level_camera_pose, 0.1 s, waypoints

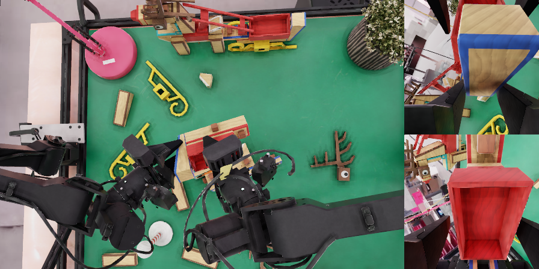R -62 592 -7, -51 60 62, 12 76 -63, 67. L -129 612 0, 68 39 62, 14 76 -63, 31. Camera 822, -13 99 5, 99 13 0
R484648248449560562512576437067 L468653250568539562514576437031

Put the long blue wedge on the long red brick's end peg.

R484649249449560562512576437068 L468653250568539562514576437017
